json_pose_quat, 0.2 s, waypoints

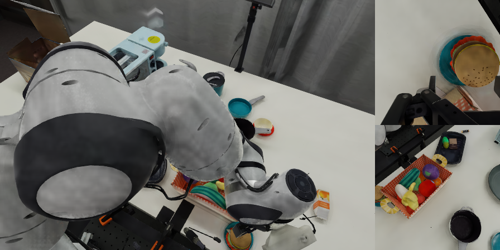R 323 -344 92, -5 7 -100, -76 64 8, 77. Camera 72 -255 871, 53 28 -80, 47 -89 0
{"arm": {"position": [0.323, -0.344, 0.092], "rotation": [0.009, 0.420, -0.907, -0.042], "gripper": 0.077}}

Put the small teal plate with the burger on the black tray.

{"arm": {"position": [0.329, -0.362, 0.091], "rotation": [0.066, 0.406, -0.903, -0.122], "gripper": 0.076}}
